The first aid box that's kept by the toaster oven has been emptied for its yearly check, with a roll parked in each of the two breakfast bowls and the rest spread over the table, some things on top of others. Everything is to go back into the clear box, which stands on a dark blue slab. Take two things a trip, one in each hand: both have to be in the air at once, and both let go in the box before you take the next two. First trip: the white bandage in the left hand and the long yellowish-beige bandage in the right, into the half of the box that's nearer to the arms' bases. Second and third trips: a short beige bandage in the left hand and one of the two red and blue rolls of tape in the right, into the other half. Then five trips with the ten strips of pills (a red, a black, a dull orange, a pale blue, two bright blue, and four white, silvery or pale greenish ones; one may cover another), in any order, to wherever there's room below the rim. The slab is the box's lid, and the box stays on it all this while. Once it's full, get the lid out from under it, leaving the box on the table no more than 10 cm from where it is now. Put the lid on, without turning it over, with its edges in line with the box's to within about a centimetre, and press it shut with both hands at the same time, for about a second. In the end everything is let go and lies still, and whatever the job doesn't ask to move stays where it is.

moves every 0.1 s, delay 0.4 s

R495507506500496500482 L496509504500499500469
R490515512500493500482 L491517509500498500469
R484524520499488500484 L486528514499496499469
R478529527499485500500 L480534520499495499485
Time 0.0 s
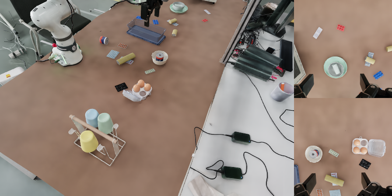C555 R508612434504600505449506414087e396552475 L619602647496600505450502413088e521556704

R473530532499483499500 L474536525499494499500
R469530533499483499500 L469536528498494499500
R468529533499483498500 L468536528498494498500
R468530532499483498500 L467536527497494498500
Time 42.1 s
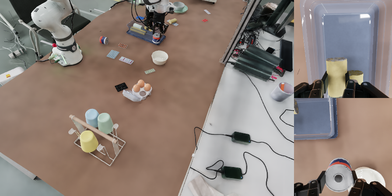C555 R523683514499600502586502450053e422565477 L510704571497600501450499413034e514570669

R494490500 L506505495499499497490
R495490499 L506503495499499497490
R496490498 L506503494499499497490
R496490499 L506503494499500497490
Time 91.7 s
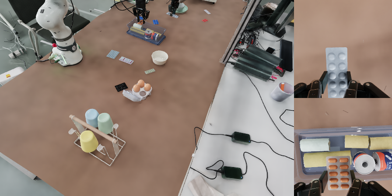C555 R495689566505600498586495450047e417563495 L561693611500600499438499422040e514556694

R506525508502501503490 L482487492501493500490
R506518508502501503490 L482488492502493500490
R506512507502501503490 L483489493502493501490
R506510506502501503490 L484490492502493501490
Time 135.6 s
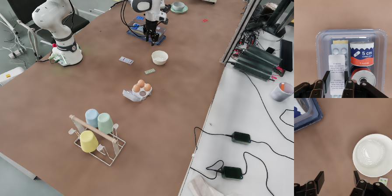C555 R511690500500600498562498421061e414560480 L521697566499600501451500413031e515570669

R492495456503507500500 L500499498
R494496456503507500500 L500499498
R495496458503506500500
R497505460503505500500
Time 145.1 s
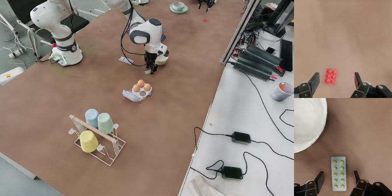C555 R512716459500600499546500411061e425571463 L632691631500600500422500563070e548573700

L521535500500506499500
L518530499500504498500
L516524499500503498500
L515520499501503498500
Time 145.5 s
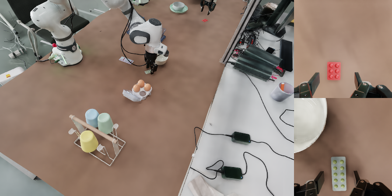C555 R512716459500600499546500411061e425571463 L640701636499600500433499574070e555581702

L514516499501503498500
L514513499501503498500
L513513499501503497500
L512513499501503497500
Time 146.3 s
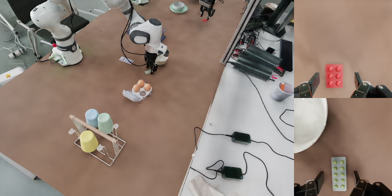C555 R512715459500600499546500411061e425571463 L643712636497600499434499575070e560588701

L511506498502503497500
L511505498502503497500
L511505498502503497500
L510505498502503497500
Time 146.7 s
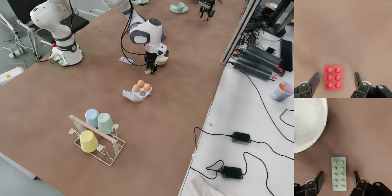C555 R512715459500600500546500411061e424571463 L643714637497600499434499575070e561590701

L509505498501503498500
L506504498
L504503499
L502501500
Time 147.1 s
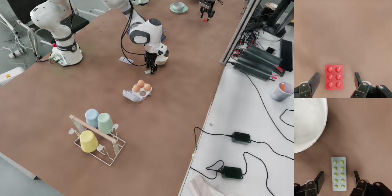C555 R512715459500600500546500411061e424571463 L644715637499600500435499576070e561590700

hold
hold
L499498501
L498498501
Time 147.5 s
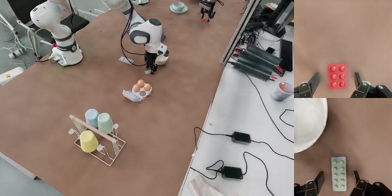C555 R512715459500600500546500411061e424571463 L645716636500600500436500577070e562592699

L498498501
L498498501
L498498501
L498498501
L498498501
L498498501
L498498501
L498498501
L498498501
L498498501
L498499501
L498499501
L498500501
L498500501
L497500501
R501501501500500500460 L497500500500500500460
R501501501500500500460 L498500500500500500460
R501500501500500500460 L499499500500500500460
R501500500500500500460 L500500500500499500460
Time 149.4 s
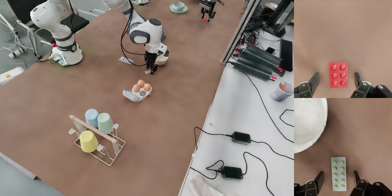C555 R512715459500600500546500411061e425571463 L646716636500600500437500577070e562592699

R501500500500500500471 L501500500500499500462
R501500500500500500472 L501500500500499500464
R501500500500500500472 L500500499500499500464
R501500500500500500472 L500500499500499500464
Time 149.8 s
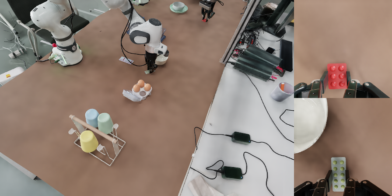C555 R512716459500600500546500411028e425571463 L645716636500600500437499577037e562591699

hold
hold
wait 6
R501484500500501500490 L500493500
R501469501500503500490 L500485500
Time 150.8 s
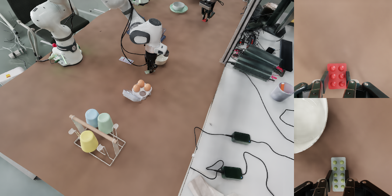C555 R512716459500600500546500411028e425571463 L645716636500600500436500577037e562591700

R500449506500508500490 L499473500
R497433511500514501490 L498464501500498501490
R495429524500519502490 L493458501500497501490
R493431537500521502490 L489456501500496502490
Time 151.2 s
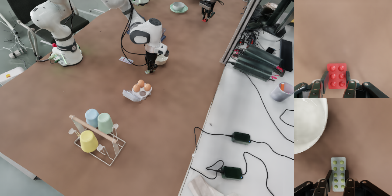C555 R513715459501600500546499411028e424570464 L645715636500600500436500577037e562591700

R493449546500519502490 L483462500500496502490
R493466550500518501490 L479468499500496502490
R493480548500516502490 L478474499500497503490
R493490548501516502490 L475479498499497503490
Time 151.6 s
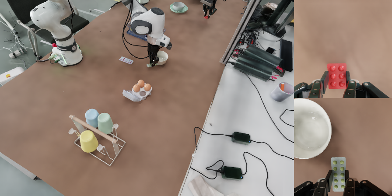C555 R515697464501600500533500406028e418565468 L646704635502600500435501576037e559586700

R493493547501516502490 L474482497499497503490
R494494545501515502490 L474483497499496502490
R495494547500515502490 L471486496499496502490
R497494548500516502490 L470487495499496502490
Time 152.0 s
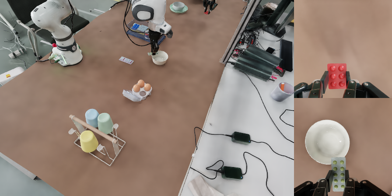C555 R516690477501600499521499402028e414561474 L643695634502600501433501574037e555580701

R498494546500516502490 L470489495499497502490
R500494546500515502490 L470491494499497501490
R501496546500515502490 L470493493499497501490
R502497545500515502490 L471495492499497500490
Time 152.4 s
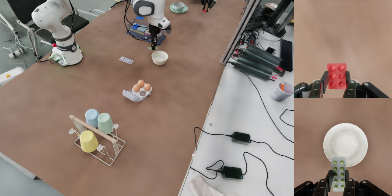C555 R516690491501600500508500400028e415561478 L636691632501600501430500572037e550576701

R503499547500515502490 L471496491498497500490
R504499547500515502490 L471497490498496500490
R504500545500515502490 L472497490498496500490
R504500545499515502490 L472496490499496500490
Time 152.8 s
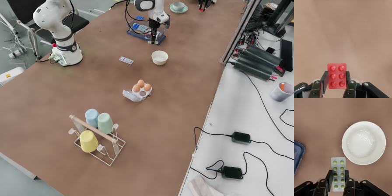C555 R516688506501600500494500400028e416561482 L628689630500600502429499570037e546571701

R505500545499515502490 L472496489499497500490
R505499544499514501490 L472495489499497500490
R506499544498514501490 L472495489498497500490
R506499543498514501490 L472495489498497500490
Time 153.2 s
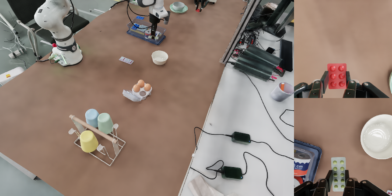C555 R517688520501600501481501402028e419563486 L619689628500600501426499568037e542568701

R506500541497514501490 L473495490498497500490
R507500541497514501490 L473495489498496500490
R507501542497513501490 L472495488498496500490
R508501540497512501490 L473495488498497500490
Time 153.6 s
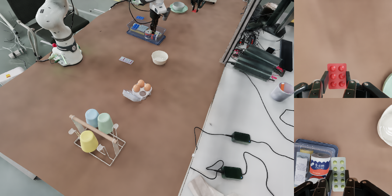C555 R518688535501600502468503405028e422565490 L611689625500600502425499566037e539566700

R509508539496509501490 L471495488498497500490
R509514538496506500490 L470495487498496500490
R509516530496503500490 L474494489498497500490
R508523521496502500490 L471494487498496499490
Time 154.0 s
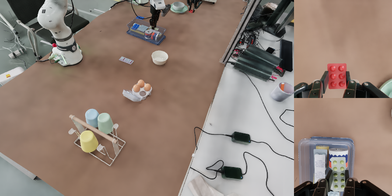C555 R519688550500600503456503410028e425569494 L603689623500600502423499563037e535563700

R507527512496502500490 L468494486498496499490
R507527504496502500490 L463494484498496499490
R507525500497502499490 L460494484499496500490
R507516499497502499490 L459493484499496500490
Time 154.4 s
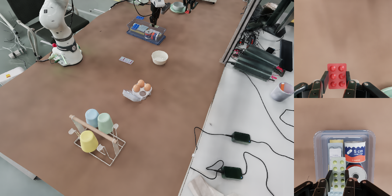C555 R520691562500600503452503412028e429574499 L594690620499600502421498561037e531561699

R507508498497502498490 L460493484498495500490
R506501499497502498490 L461493483498495499490
R506498499497501498490 L461493484498495499490
R505498499497501498514 L461493483498495499490
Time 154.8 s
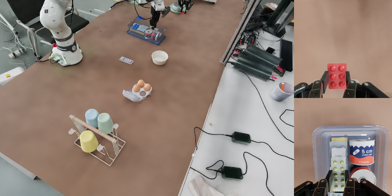C555 R520699565498600502452501412028e433578502 L583690616499600502418498558037e527559698

R504499498497501498509 L461492483498496500490
R501485496497501499540 L462492483498496500490
R499470495498501499540 L462492483498496500490
R498471494499500500537 L474492486497496499490
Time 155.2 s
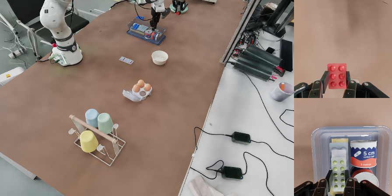C555 R521701565498600502452501412028e434579502 L571690613500600502416498554037e522557697

R488470481499500500525 L474493485497498499490
R478474470499500501513 L472493484497499500490
R471479464 L471493484
R464485457 L465493481
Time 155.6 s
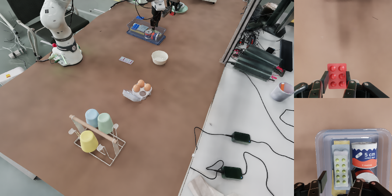C555 R522698565500600501451501413057e433579502 L559690609499600503414498551037e518556696

R460489455501498502500 L461492479
R458493456502498502500 L457492477
R456495456503498502500 L455492476
R455495457503498502500 L454492476
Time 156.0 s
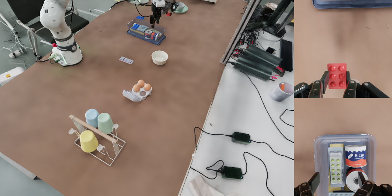C555 R521692559502600498450499413076e429574500 L551690606499600502413499550037e515555696

R456495458503498502500 L456492477
R456494458503498501500 L456492477
R456494459503498501500 L457492477
R457494459503498501500 L458493477
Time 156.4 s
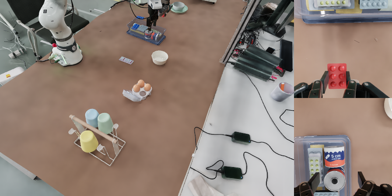C555 R514691547501600497451498413076e422567496 L538690601499600502413498550037e512555694

R457494458503498501500 L457494476
R458495458503499500500 L457494474
R459495459 L458495473
R458495458502499500500 L458495470
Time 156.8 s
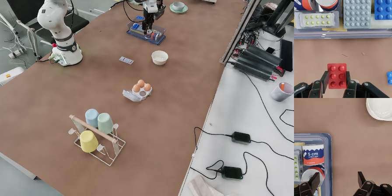C555 R505690534500600497453498412076e414560492 L522689596499600502413498549037e509555692

R458495458 L458496468
R460495458 L457497467
R460495457502499499500 L456501466
R461495456 L456504466
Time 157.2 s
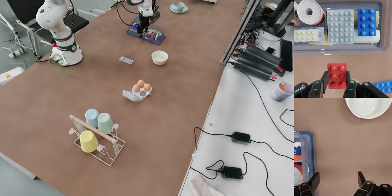C555 R498690524499600498454498411076e407556490 L510689594500600501413499549037e507555691

R461495456502499499500 L456507466
R461496455 L462514469
R461498455501499499500 L469521471
R463499457 L476526474
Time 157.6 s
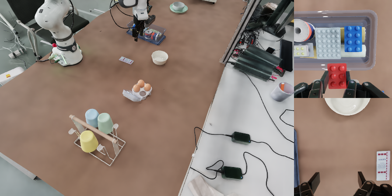C555 R489690511499600499455498411076e397552489 L495688588501600499413502549037e505556687

R464507459 L485527477
R466514462502499498500 L491527478
R468518466502499498500 L495524479
R474514476 L497517480
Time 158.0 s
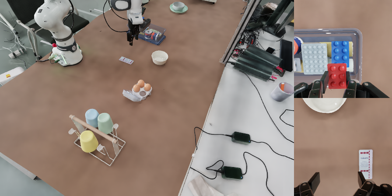C555 R481690500498600498456498410076e391550488 L485691585501600500413501549037e506559682

R479515483 L498510480
R484515489 L498504481
R487517491 L499502481
R488518491 L499501482
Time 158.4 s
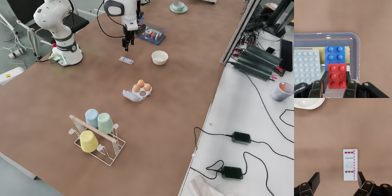C555 R474695490499600498457498410076e388550487 L482698584500600501413500549037e508563677

R490517491 L499502483
R491516492 L499503485
R492514492 L499504490
R492514493 L499503494
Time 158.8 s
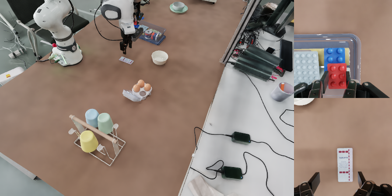C555 R472698488500600498457498410076e388550487 L482699583500600501413499549037e509564675

R492514492 L500502498
R492514492
R492511491 L501498502
R492508491 L501497502
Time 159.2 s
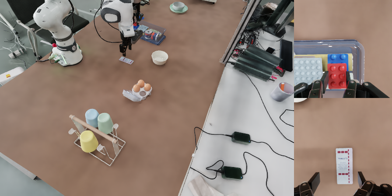C555 R471702487500600500457500410076e392551486 L482700579499600500413500550037e510566673

R492505491 L501497503
R492504492 L501497503
R493503493 L501497503
R494501495 L501497503
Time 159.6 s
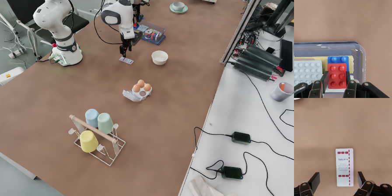C555 R471705488500600500457500410076e394551485 L482701579499600500413499550037e510566672

R497500498 L501497503
L501497503
R500498501 L501497503
R500498501 L501497503
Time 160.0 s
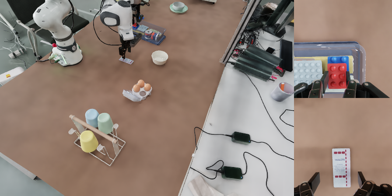C555 R470706486500600500457500410076e395551484 L482701579499600500413499550037e510566672

R500498501 L500498503
R500498501 L500499504
R500498501 L500500504
R500498501 L500501503
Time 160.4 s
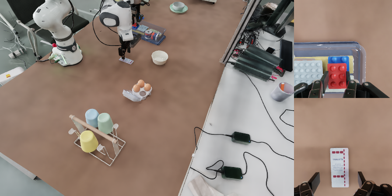C555 R469706485500600500457500410076e395551484 L482700578499600500413499550037e510566672

R500498500 L500501502
R500498500
R500498499
hold
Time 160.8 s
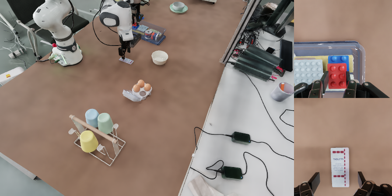C555 R469706485500600500457500410076e395551484 L482700579500600500413500550037e510566673

hold
hold
R498500501
hold
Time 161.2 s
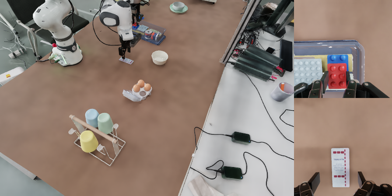C555 R469706485500600500457500410076e394551484 L482700579500600500413500550037e510566673

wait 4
R499509500 L500500499500499500514
R499519500 L500500499500499500510
R500525500 L500489500500500500540
R502531501 L501479500500501500540
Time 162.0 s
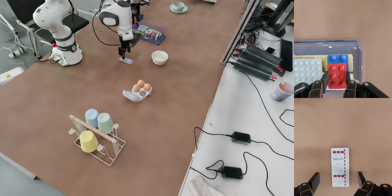C555 R469706485500600500457500409076e394551485 L482700579500600500413500550037e510566673

R504531501 L501470507500509500532
R505529501 L501464515501517500521
R506523499 L503471527501524501508
R507517499 L505480538501527501500
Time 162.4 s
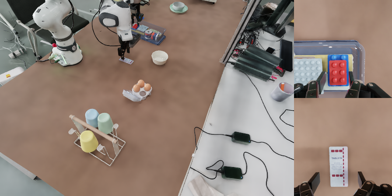C555 R468708485500600499458499409076e395552484 L482699579500600500413500549054e510565674

R508512499 L507490545501528501500
R509509499 L507496547500528500500
R509509499 L506498545499528500500
R509509499 L506498544498528500500
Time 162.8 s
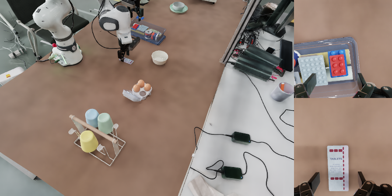C555 R467713486499600499458499409076e400553482 L482691582500600500421500562080e508561680

R508509500 L507497542498528500500
R506507501 L509495541497528499500
R504505502 L510495539497528498500
R502502503 L510495538496529498500
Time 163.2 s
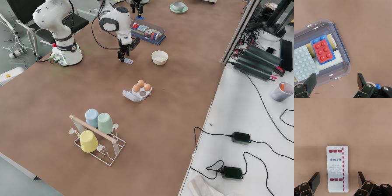C555 R467714485500600499457499410076e402554482 L483690595499600502441498581080e503555689

R501499502 L510497537496529498500
R499497501 L508498536495529498500
R499497500 L507502535495529498500
R498497499 L505505533495529499500
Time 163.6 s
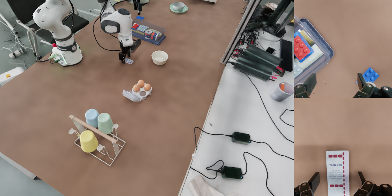C555 R469716485500600500457500410076e405555481 L485691608498600504465496593080e492551700

R498497498 L504510531496529499500
R498497499 L503515528496529500500
R498497499 L501521524497529501500
R498497499 L500526520497529501500
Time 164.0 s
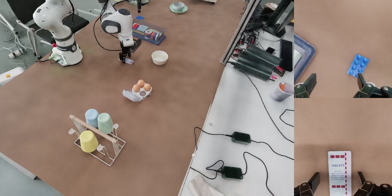C555 R469717486500600500457500410076e406556481 L488693622500600503495497600080e481550710

R498497499 L498530515498521502500
R498497499 L495533510498514503500
R498498499 L492533505499508504500
R497499499 L490532500500506504500
